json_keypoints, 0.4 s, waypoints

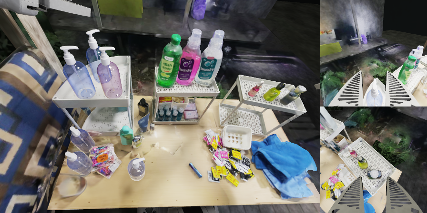R 576 -489 405, 37 21 -90, 48 -88 -1, 67. L 719 397 563, 69 -56 -46, -63 -77 0, 65. Camera 248 234 753, 56 -14 -82, -11 -99 10
{"right": {"points": [530.8, -514.6, 513.0, 554.6, -451.2, 404.9, 596.6, -527.3, 404.4]}, "left": {"points": [637.0, 463.9, 618.5, 692.7, 363.9, 563.0, 746.2, 429.4, 563.1]}}

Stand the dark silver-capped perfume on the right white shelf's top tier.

{"done": true}
